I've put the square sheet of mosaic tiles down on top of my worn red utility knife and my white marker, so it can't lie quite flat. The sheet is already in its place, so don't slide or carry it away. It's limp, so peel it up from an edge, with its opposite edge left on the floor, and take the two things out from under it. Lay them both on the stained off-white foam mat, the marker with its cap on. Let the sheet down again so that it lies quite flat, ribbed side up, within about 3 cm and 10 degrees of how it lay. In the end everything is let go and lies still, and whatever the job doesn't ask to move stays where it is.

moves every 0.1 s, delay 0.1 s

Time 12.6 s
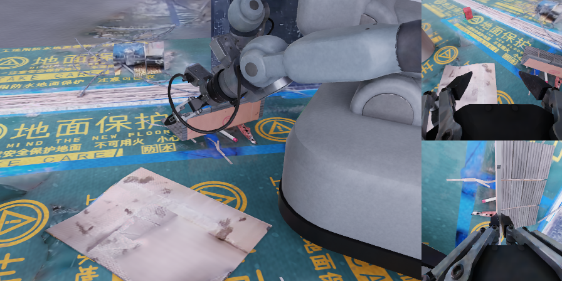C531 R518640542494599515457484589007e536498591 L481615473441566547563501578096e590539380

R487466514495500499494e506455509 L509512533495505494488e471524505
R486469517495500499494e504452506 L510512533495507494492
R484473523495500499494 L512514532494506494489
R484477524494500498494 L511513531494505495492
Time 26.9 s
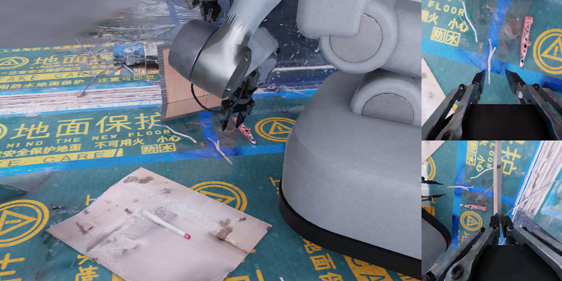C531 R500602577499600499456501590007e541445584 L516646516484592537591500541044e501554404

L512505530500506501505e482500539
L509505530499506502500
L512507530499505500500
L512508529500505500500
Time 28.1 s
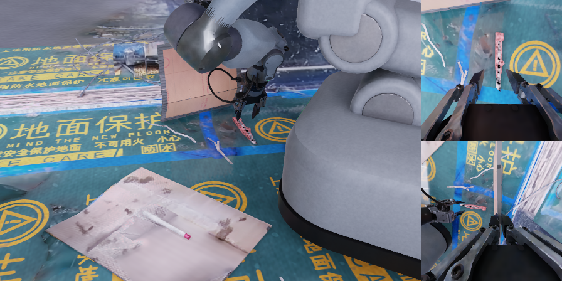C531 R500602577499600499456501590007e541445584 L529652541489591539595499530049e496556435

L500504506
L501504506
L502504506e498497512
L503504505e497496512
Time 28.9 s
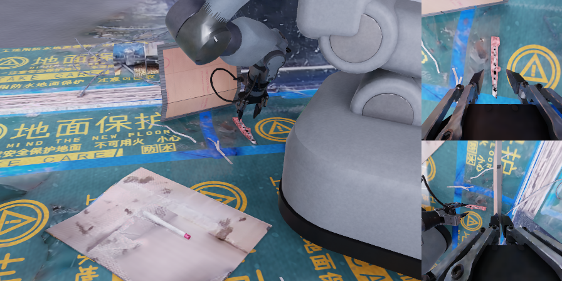C531 R500602577499600499456501590007e541445584 L530655546488591539596500529049e495555444

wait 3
L499506504
L498513508
L496516509499501501500
L496518507
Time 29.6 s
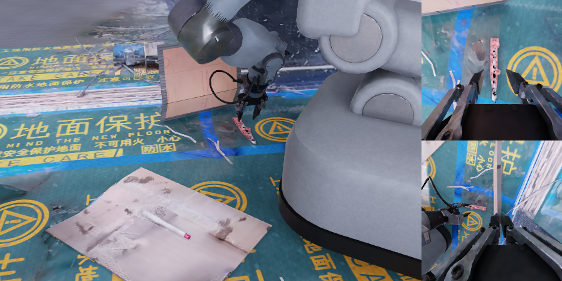C531 R500602577499600499456501590007e541445584 L530658549488591539596500529049e497555446

L496518507
L496518507500501500500
L497516506
L496515504
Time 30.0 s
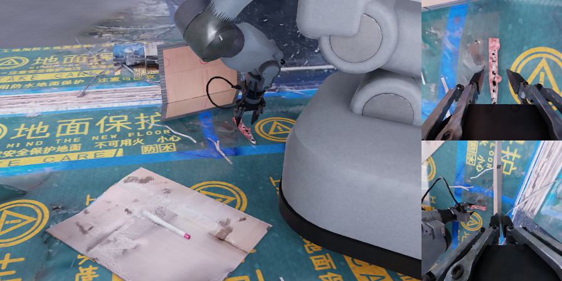C531 R500602577499600499456501590007e541445584 L530664552489591539596500528049e499556450

L498509502500500501460
L499504500499500500460
L500501499500500500462
L500500500500500500477
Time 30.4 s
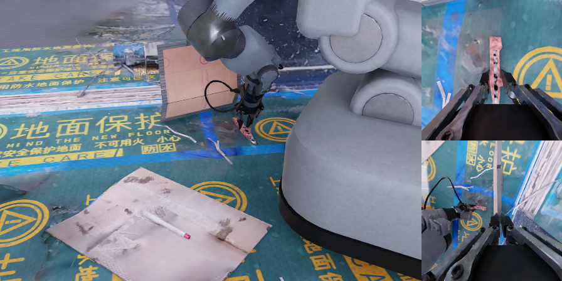C531 R500602577499600499456501590007e541445584 L529667553489591539596500527023e500556452

L500500499500500500477
L500500499500500500477
L500494500
L500488500
L503471496
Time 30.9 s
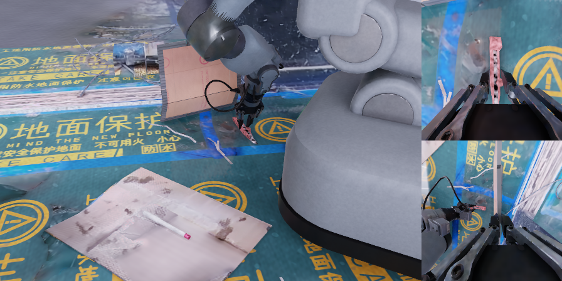C531 R500602577499600499456501590007e541445584 L529666553489592539596500527024e499556451

L505457491
L507469497
L505487504
L500498501
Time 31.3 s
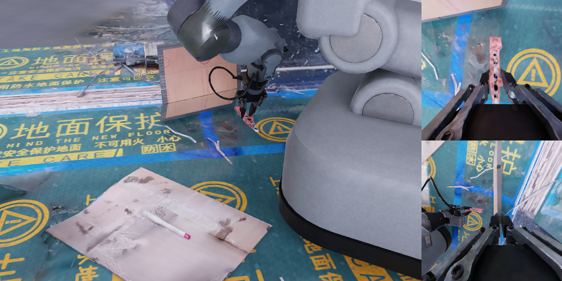C531 R500602577499600499456501590007e541445584 L530655550489591539596500527024e496554447

hold
hold
L493496488500497500490
L487492476500494500490
L486492470500493500490
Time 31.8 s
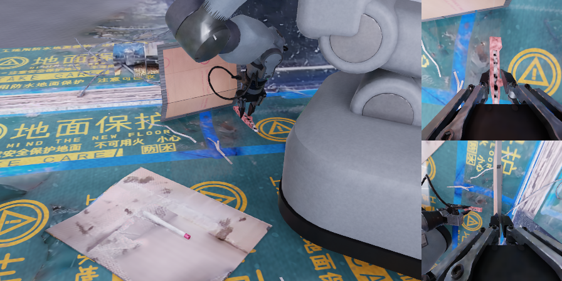C531 R500602577499600499456501590007e541445584 L528654547487591538595501530024e495554444

L489492471500494499490
R505508489 L489493471500494499490
R511515479 L487494471501494500490
R514522473 L489496471501494499490
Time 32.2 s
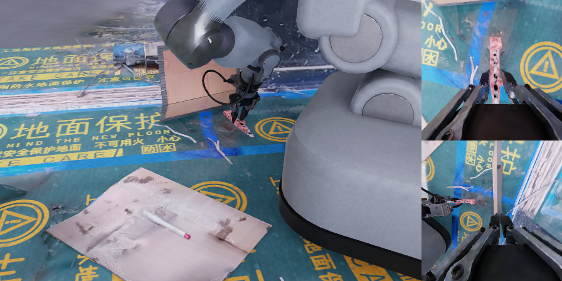C531 R500604575498600500456500590007e540446584 L521652534483592537592501539024e491553432

R514525475 L488497470500494499490
R513527478 L487496470500493500490
R512528479500500500494 L487496470500493500490
R512529479501500501494e494530509 L488498470501494500490
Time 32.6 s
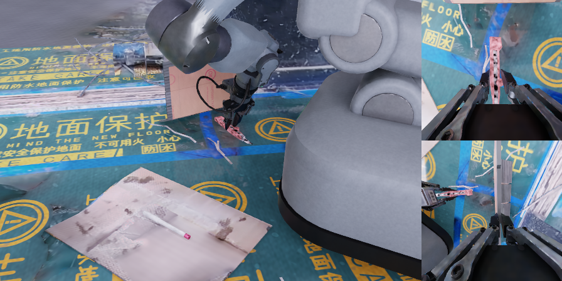C531 R505614567498600500456499590007e535453584 L515650522480592535588501548024e490550420

R512528478e496533510 L486498470501494500490
R514524474502500501494 L487499469500494499490e505495468
R515520472505500502494 L487499470500493499490e507495468
R517517468506500503494e491530499 L487500470500493500490
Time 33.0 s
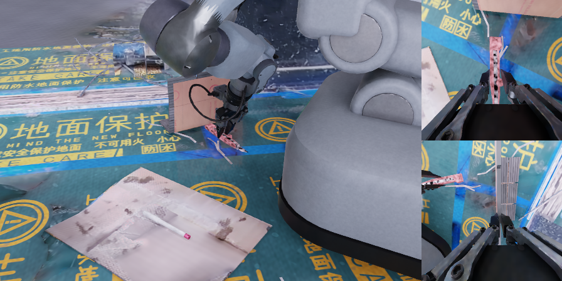C531 R508623560496600503457495590007e532463586 L510650511478592534584501554024e490547409

R519516466506500503494e493536502 L487500471500494500490
R517519470506500503494 L487500470500494500490
R515520475507500504494 L486501470501493500490
R515522476508500504494e492551493 L486502470501493500490
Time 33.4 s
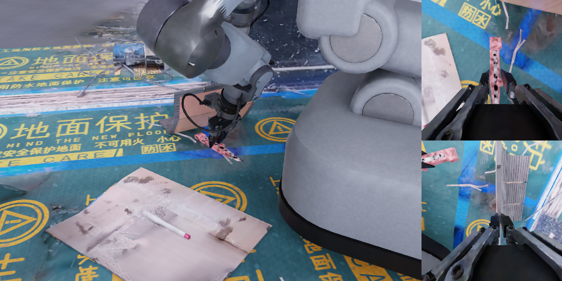C531 R514630547490598515458482589007e527478583 L503650497474592531577501563024e491543397

R516524476508500503494e498559495 L486502469500494500490e509490474
R515528477506501503494 L486502470500494500490e510490475
R514530479506500502494 L486504469500493500490
R512532484504500501494e511554495 L485504470500493500490
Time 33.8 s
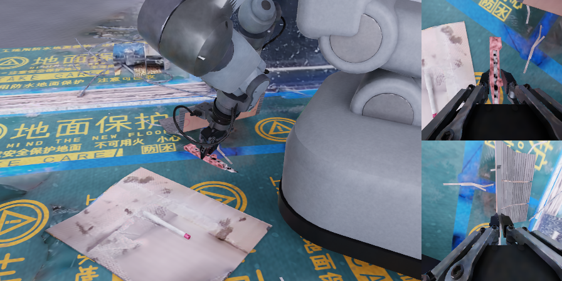C531 R518639539484595526459469586007e524498579 L496652484471592528571500570024e493538387

R510534487e521554504 L485505469500494500490
R508525493500502500514 L485506469500494500490
R506513497500501499508 L485507468500493500490
R507513493501500499536e514523503 L485508469500494500490e509491483
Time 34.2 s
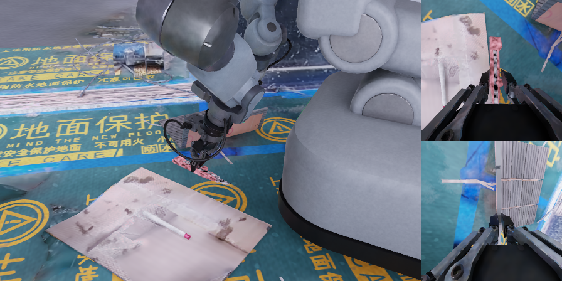C531 R520649535483594529460466585008e528513577 L491653473469591526565500576024e494533380

R509517488501500499530e518532501 L486510468499495500490e510491484
R514524487500501498539 L485512468
R509526491500500498524 L485513470
R505522495500500499521e516525498 L485516472
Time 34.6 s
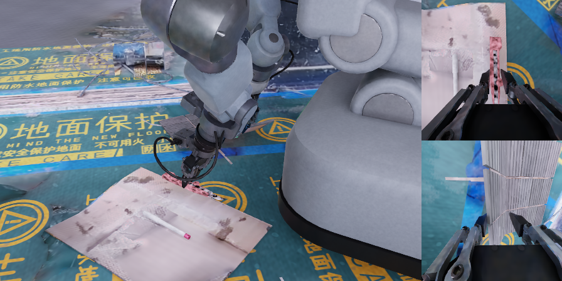C531 R522656531484594530459466585054e532524576 L485657460468592524560500580024e497529374

R504516499501500499511e519522503 L489517477
R506512501501501499506 L493515482
R505512500 L496513489
R505514499 L499512495
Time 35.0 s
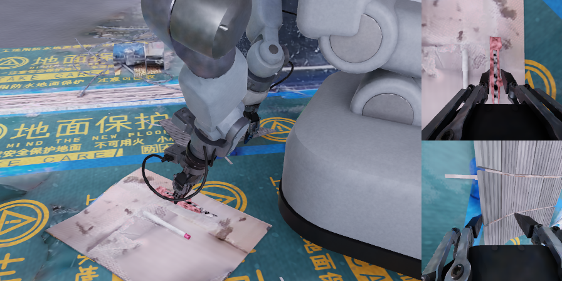C531 R523662529484594530459466585069e537531575 L480663452468592524560500580024e498528373

R504510500e512513500 L501508499
R505505498e513512502 L501504499500501500521
R507502496 L501501499500501500521
R507502494 L501501499500500500518
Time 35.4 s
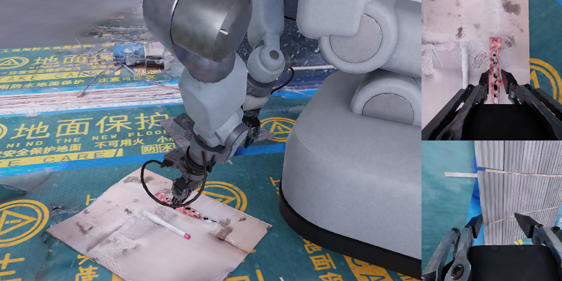C531 R523665528484594530459466585070e539534574 L480666452468592524560500580025e498529373

R507501494 L501501499500500500506
R507501493
R507501492e507508499
R507502493e508508500
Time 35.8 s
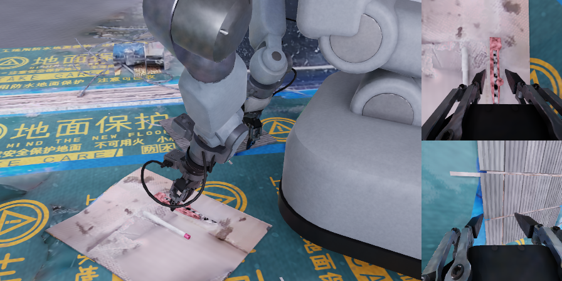C531 R524665526484594531459465584070e540536573 L480666452468592524560500580043e498529373

R506502497
R505501501
R504501501
R504502501
R504502501
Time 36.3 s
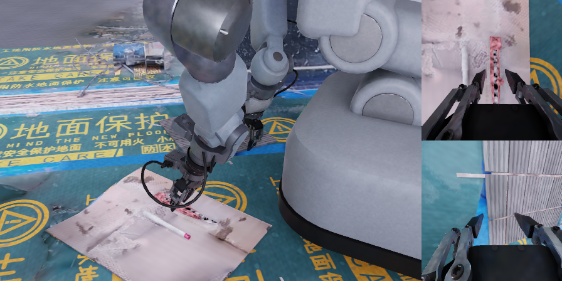C531 R525665524484594530459466585070e541537573 L480666452468592524560500580043e498529373

R503501501
R502500501
hold
hold
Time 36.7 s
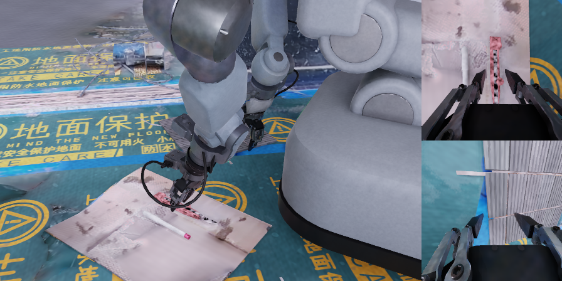C531 R526665525484594530459466585070e541537574 L480666452468592524560500580043e498528373

R501480500500500499507 L499480501
R500461501500500499507 L499461501
R493451504499500501519 L496451505501500500535
R491451508499500501516 L496450508501500500535
R490452513499500500520 L495450508501500500540
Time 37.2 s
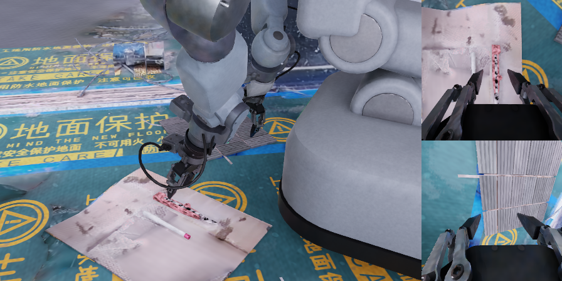C531 R526651527485594531459466584084e541530579 L480652451468592523560501580063e497520368

R489453514499500501513 L495450509502500500530
R492471508499500501508e490471510 L495469507501500501519e505486490
R497490500e489485499 L498489505501500501508e505498496
R499499499 L502499502
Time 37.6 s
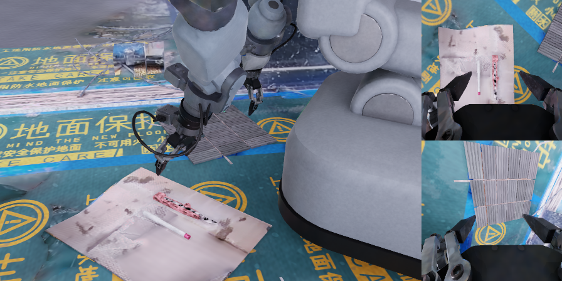C531 R523637532485594530459466585100e540519586 L478637452467591524560501580100e498511363

hold
L498499502
L499499501
hold
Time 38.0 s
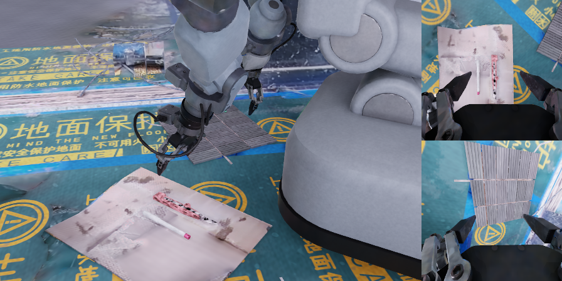C531 R523637532485594530459467585100e539518586 L478637453467591524560500580101e499512363

hold
hold
hold
hold
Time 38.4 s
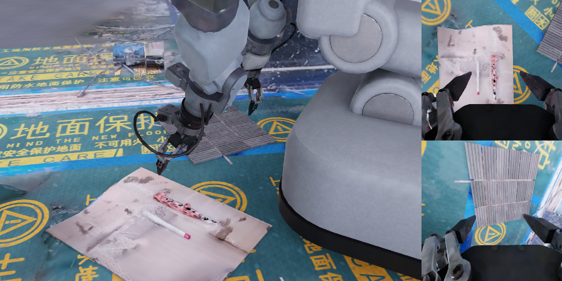C531 R523637531485594530459467585100e538518586 L478637453467591524560500580101e499512363

hold
hold
hold
hold
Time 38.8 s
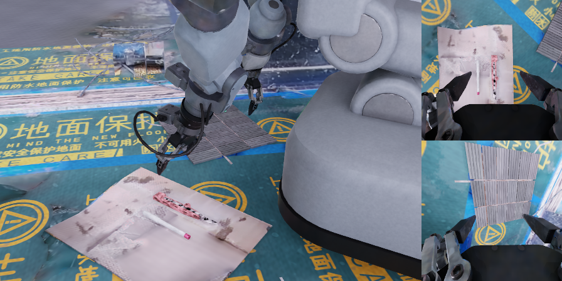C531 R523637531485594530459467585100e538518586 L478637453467591524560500580101e499512363

hold
hold
hold
hold
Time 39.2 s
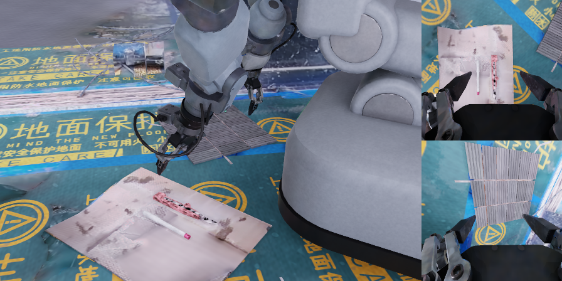C531 R523637531485594530459467585100e538518586 L478637453467591524560500580101e499512363

hold
hold
hold
hold
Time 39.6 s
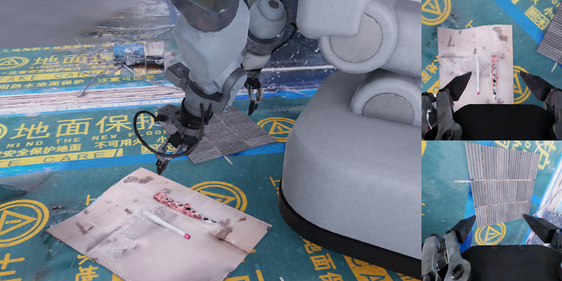C531 R523637531485594530459467585100e538518586 L478637453467591524560500580101e499512363

done
